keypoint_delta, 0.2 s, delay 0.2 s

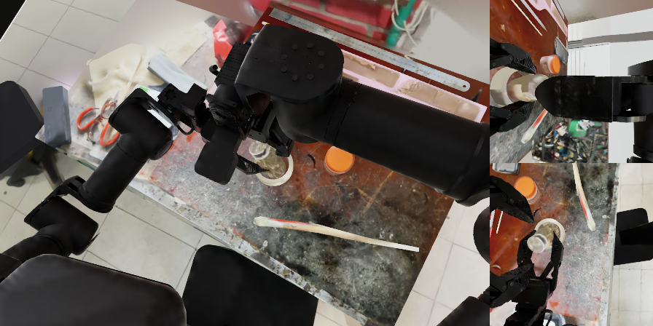R -58 599 220, 0 100 1, -90 -1 43, 80. L -33 657 206, 84 23 -49, -50 0 -87, 49. Camera 704, -14 95 29, 99 14 0

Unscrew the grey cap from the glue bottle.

R500502498501499491498500506 L500500500521500537479500463
